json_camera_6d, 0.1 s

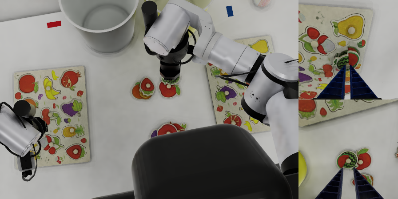R 64 -84 1104, 13 29 95, -8 96 -28, 25. L -355 86 1080, -18 13 98, -97 12 -19, 11. Camera 1112, 0 -21 -98
{"right": {"position": [0.064, -0.084, 1.104], "rotation": [0.988, 0.041, -0.149, -0.081, 0.958, -0.277], "gripper": 0.025}, "left": {"position": [-0.355, 0.086, 1.080], "rotation": [0.147, 0.983, -0.107, -0.973, 0.125, -0.192], "gripper": 0.011}}

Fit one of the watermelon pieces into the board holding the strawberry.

{"right": {"position": [0.064, -0.084, 1.108], "rotation": [0.984, 0.033, -0.174, -0.081, 0.957, -0.279], "gripper": 0.025}, "left": {"position": [-0.357, 0.088, 1.084], "rotation": [0.238, 0.968, -0.078, -0.950, 0.215, -0.228], "gripper": 0.000}}
